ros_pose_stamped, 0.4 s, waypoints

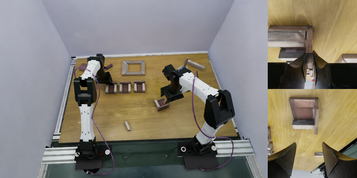R 283 -140 116, 5 1 -100, -95 -32 -5, 52. L 470 216 37, -1 -11 -99, 100 -2 -1, 9. Camera -171 49 970, 53 0 -85, -4 -100 -2
right_pose: {position: {x: 0.2828, y: -0.1404, z: 0.1163}, orientation: {x: -0.812, y: 0.583, z: -0.016, w: 0.019}}
right_gripper: {position: 0.0517}
left_pose: {position: {x: 0.4704, y: 0.2164, z: 0.0372}, orientation: {x: 0.712, y: 0.700, z: -0.043, w: 0.034}}
left_gripper: {position: 0.0091}

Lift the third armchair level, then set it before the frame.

right_pose: {position: {x: 0.2727, y: -0.1454, z: 0.1028}, orientation: {x: -0.812, y: 0.583, z: 0.006, w: -0.005}}
right_gripper: {position: 0.0519}
left_pose: {position: {x: 0.4695, y: 0.2174, z: 0.0314}, orientation: {x: 0.713, y: 0.699, z: -0.045, w: 0.031}}
left_gripper: {position: 0.0039}
